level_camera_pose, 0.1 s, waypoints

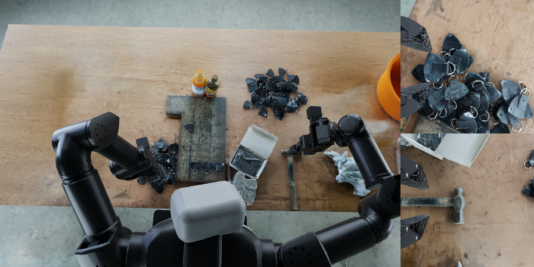R 437 1141 317, 0 100 -1, 100 0 -3, 43. L -196 1219 215, -6 100 -4, 95 7 30, 53. Camera 1271, 1 94 34, 100 -1 0
R609785329500600499600500497043 L451805304494600496595507530053

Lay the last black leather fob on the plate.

R609785329500600499600500498044 L452801305493600497595507530048
